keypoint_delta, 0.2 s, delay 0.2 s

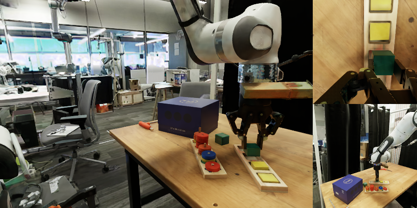R 253 219 474, 1 100 -2, -99 1 13, 32. Camera 269, -1 20 98, 100 3 0

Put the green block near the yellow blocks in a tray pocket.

R503500500466500510529499501
